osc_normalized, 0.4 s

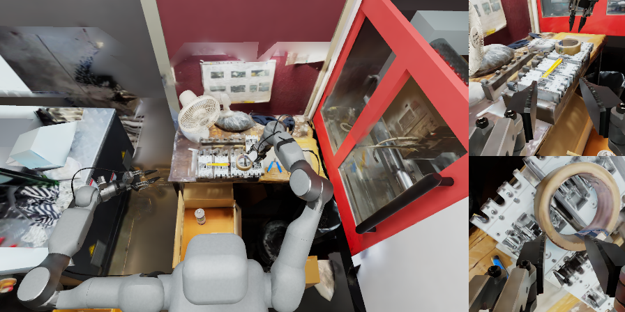R 653 -164 170, 20 24 -95, 67 67 31, 37. L 500 306 266, 49 -84 -23, -87 -49 -3, 37. Camera -83 -27 1283, 56 -3 -83, -2 -100 3

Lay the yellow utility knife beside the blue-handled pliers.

[-0.010, 0.409, 0.062, 0.351, 0.321, -0.449, 0.25, -0.202, 0.251, 0.088, -0.200, -0.085, 0.175, 0.24]
